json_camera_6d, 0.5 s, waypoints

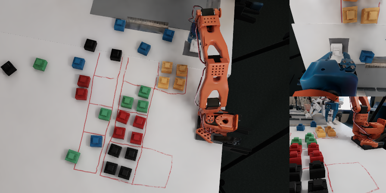R 158 -167 941, 2 32 95, -98 -17 7, 27. Camera 896, 0 -29 -96
{"arm": {"position": [0.158, -0.167, 0.941], "rotation": [-0.183, 0.931, -0.315, -0.983, -0.168, 0.074], "gripper": 0.027}}

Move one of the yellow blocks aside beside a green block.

{"arm": {"position": [0.137, -0.136, 0.907], "rotation": [-0.183, 0.931, -0.315, -0.983, -0.168, 0.074], "gripper": 0.027}}
